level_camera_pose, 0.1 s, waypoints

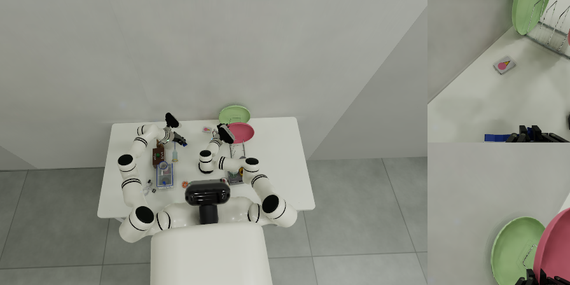R 57 1231 739, 32 47 82, 62 55 -56, 7. L -191 1300 696, 38 87 33, 65 0 -76, 10. Camera 1438, -1 89 46, 100 1 0
R514808435532547582562555444007 L452825424538587533565500424010

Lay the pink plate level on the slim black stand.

R515790437533546583562556444000 L452825424538587533565500424000
